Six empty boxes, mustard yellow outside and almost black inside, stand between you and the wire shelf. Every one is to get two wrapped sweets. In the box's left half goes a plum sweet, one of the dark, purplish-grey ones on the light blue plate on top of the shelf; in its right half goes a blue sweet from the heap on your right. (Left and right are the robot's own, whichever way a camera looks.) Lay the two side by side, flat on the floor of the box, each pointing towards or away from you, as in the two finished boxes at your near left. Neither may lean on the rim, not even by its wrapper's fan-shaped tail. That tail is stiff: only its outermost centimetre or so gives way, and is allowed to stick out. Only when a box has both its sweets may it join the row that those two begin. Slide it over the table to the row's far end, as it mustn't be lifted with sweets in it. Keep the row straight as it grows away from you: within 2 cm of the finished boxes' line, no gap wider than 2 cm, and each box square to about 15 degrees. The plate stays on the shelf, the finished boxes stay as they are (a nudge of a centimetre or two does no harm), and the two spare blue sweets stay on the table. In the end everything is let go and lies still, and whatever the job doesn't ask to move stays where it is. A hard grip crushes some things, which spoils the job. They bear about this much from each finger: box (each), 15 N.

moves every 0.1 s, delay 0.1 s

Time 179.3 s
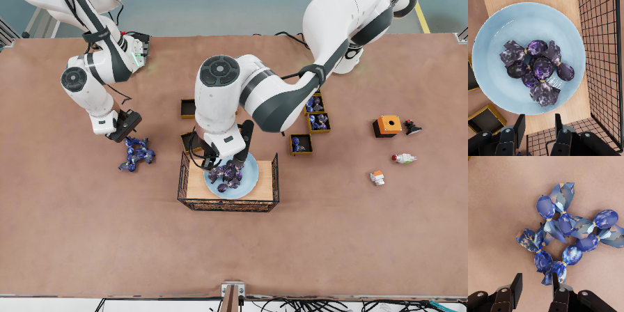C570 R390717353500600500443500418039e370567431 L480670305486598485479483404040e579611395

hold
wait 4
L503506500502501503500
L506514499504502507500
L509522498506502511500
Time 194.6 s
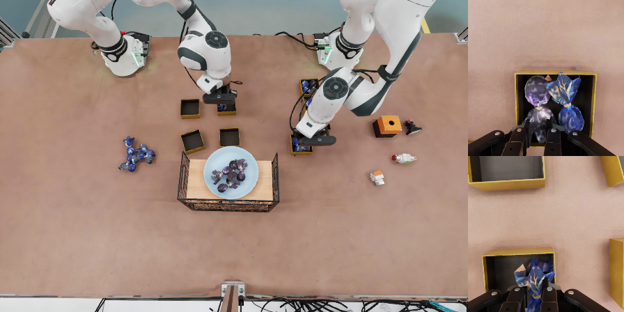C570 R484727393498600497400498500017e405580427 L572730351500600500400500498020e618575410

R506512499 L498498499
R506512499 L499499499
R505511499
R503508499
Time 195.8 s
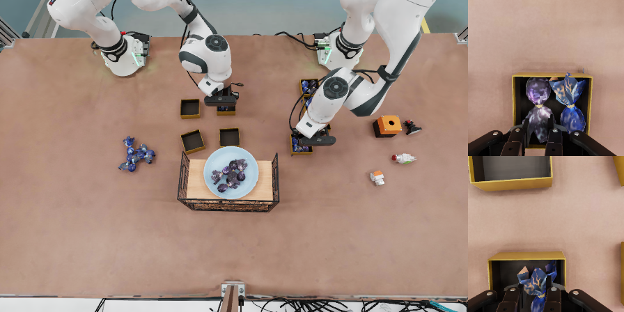C570 R486730392500600497400500500025e407582426 L571730350499600499400499498023e617575410

R498500501
hold
hold
hold
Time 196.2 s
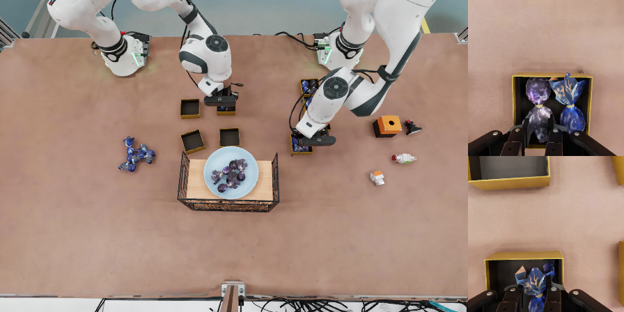C570 R485730392499600497400499500025e407582426 L571730350499600499400499498023e617575410

hold
R500494500 L501494501
R500489501 L500489501
R500481501 L500480501
R499473502 L500472502
R498468509 L501466508
R497464515 L504463516
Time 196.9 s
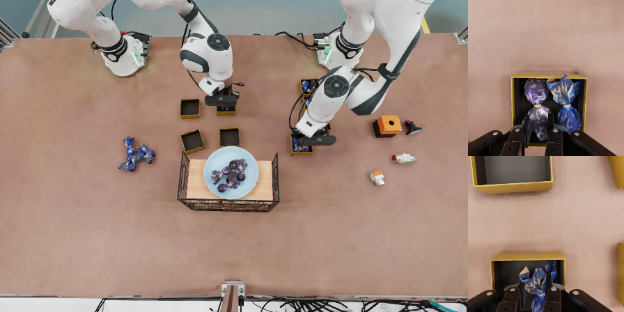C570 R486727391498600496400498500025e407581427 L570728349498600498400498498023e617574412

R496465520 L506465522
R494467523 L507467525
R492476520 L508476520
R491484516 L507483514
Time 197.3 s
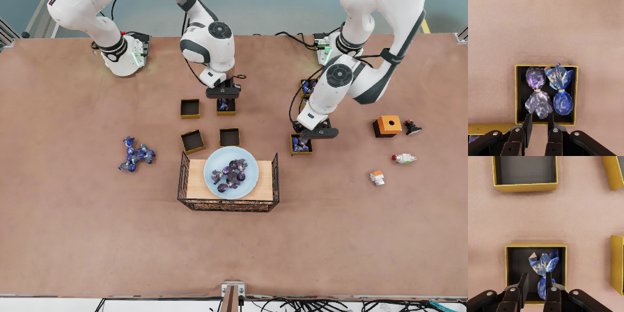C570 R487719394498600495400498498025e403578430 L570720353498600498400498498023e617570420

R491490512502502499500 L507489509
R491494511502502499500 L505493507
R493495509 L503494506
R496495506 L502494505
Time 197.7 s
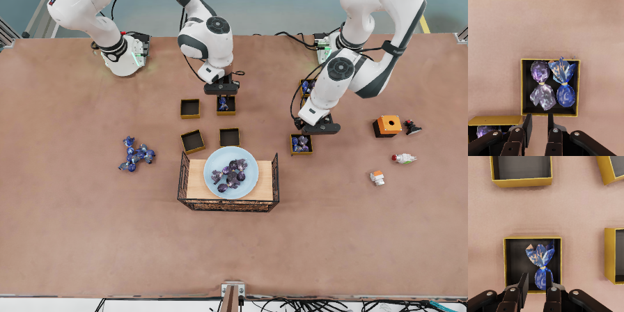C570 R486717397498600496400498499025e401576431 L571718355499600497400499498023e617568425

R499496503 L502494504
R501497501 L502494502
R502500499 L501496501
R503501499 L501498501
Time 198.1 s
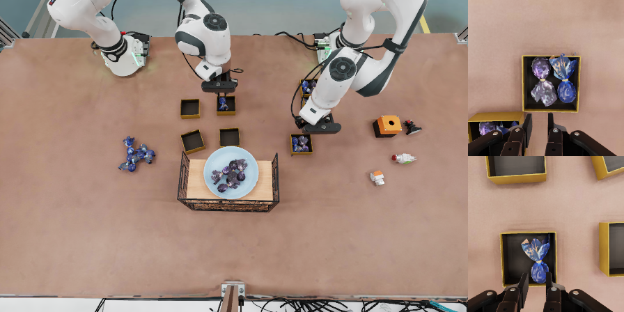C570 R484716398499600497400499500025e399575433 L571717355499600499400499498023e617568426

R503502499
R503502499
R502502499
R502502499
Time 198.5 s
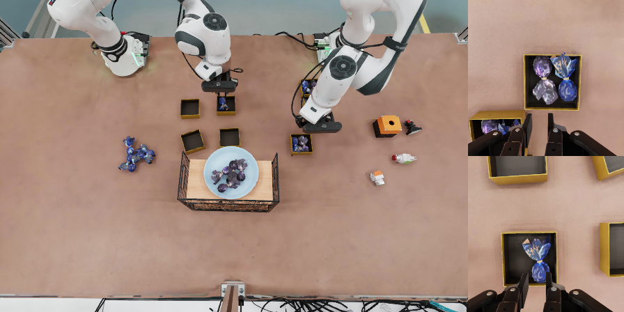C570 R485715398499600497400499500025e399575433 L572716356500600499400499498023e617567427

R501503499
R501503499
R501503499
R501503499
R501503499
R501503499 L495501497500492501500
R501502499 L492501495500485502500
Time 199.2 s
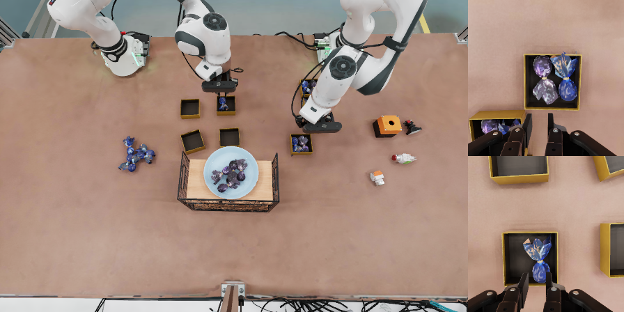C570 R485716398499600497400499499025e399575433 L572716356499600499400499498023e617567427

R501502499 L488502493500477502500
L485502491500474502500
L482502489501472503500
R501499498 L479504488501471503500
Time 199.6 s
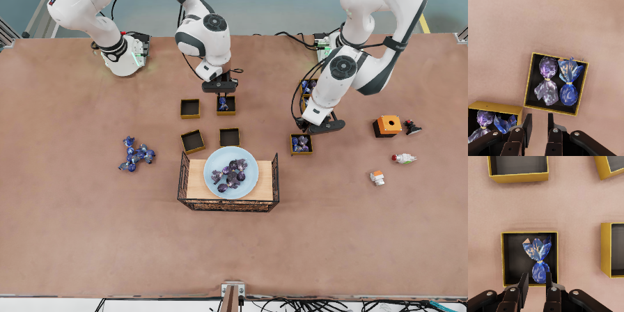C570 R485716398499600497400499499025e400575432 L571716356499600499402499478023e617567427

R501499498 L478506488502471504500
R501499498 L478508488502471504500
L478509488503471504505
L478509487503471504505
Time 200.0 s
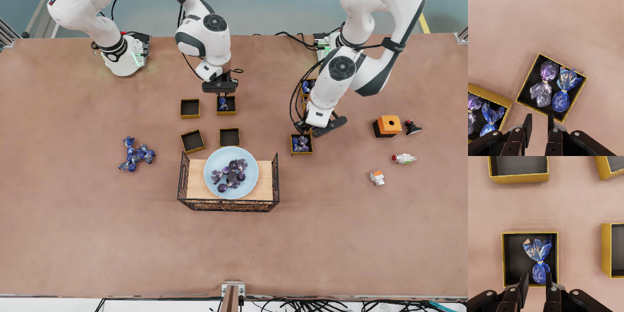C570 R485716398499600497400499499025e400575432 L568715354497600498412497452023e616568426

L478509487503471504506
L478509487503471504500
L478509487503471503500
L478509487503471503500
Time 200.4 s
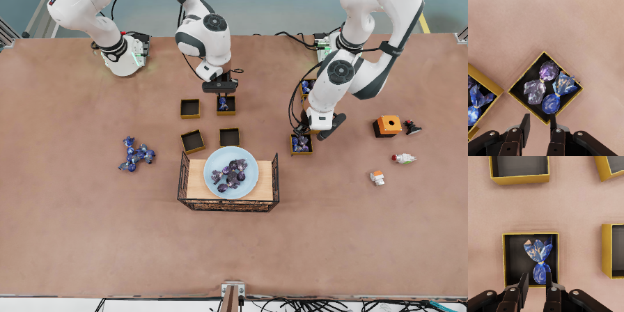C570 R485716398499600497400499499025e400575432 L564715352495600499430495429028e616569423

L478510487503471503500
L478510488503471503500
L479510488503470503500
L479510487503471503500
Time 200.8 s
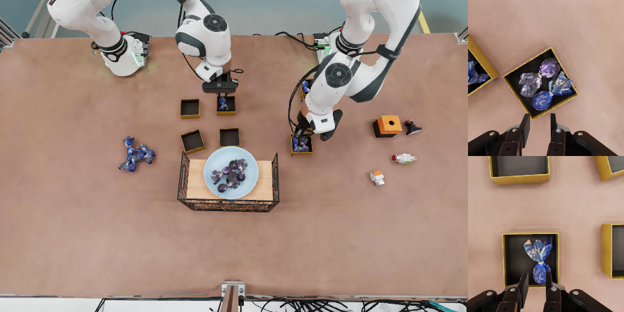C570 R485716398499600497400499499025e400575432 L560715350493600499453496412029e615570421

L483510489502479503500
L484510489502481503500
L485510489502481503500
L485510489503481502500
